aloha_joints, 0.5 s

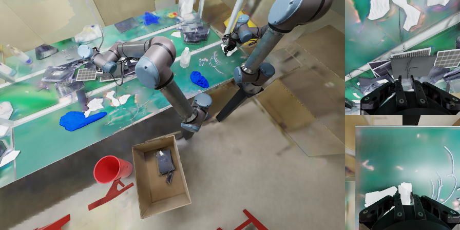R joints 65 -88 137 -139 -90 -24, 393 -303 813, 0 0 -100, 0 100 0, 29. L joints 124 -55 79 -132 -116 61, 622 720 941, 47 -21 -86, 48 87 6, 30. Camera -263 629 1728, 34 -17 -93, -46 -89 0
[2.172, -0.961, 1.383, -2.297, -2.016, 1.066, 0.35, 1.139, -1.529, 2.396, -2.430, -1.571, -0.418, 0.34]

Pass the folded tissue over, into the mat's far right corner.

[2.297, -0.778, 1.425, -2.745, -2.315, 1.663, 0.34, 1.139, -1.529, 2.396, -2.430, -1.571, -0.418, 0.00]
